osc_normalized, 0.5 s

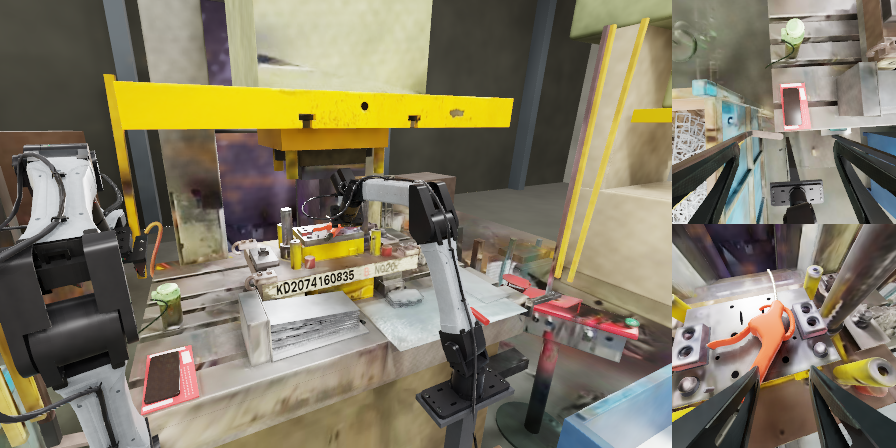R 548 -268 258, 74 -20 -64, -25 -97 1, 52. L 272 346 316, 45 -3 -89, -4 -100 2, 98. Camera -398 179 584, 87 -39 -30, -41 -91 0

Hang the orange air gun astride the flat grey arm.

[0.020, 0.135, 0.024, -0.025, -0.065, -0.233, -0.06, 0.000, 0.000, 0.000, 0.000, 0.000, 0.000, -1.00]
